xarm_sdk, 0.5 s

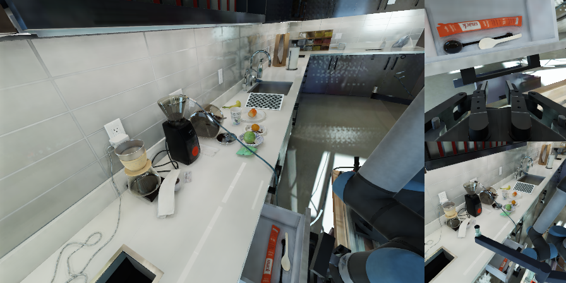R 140 211 -14, 14 -33 -93, -17 -94 31, 28. Camera 288 525 591, 44 -72 -54, -88 -47 -8
arm.set_servo_cartesian([140.2, 211.4, -13.5, 161.8, -10.7, -6.7])
arm.set_gripper_position(277)

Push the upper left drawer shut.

arm.set_servo_cartesian([156.1, 196.6, -62.5, 160.2, -11.7, 1.6])
arm.set_gripper_position(275)
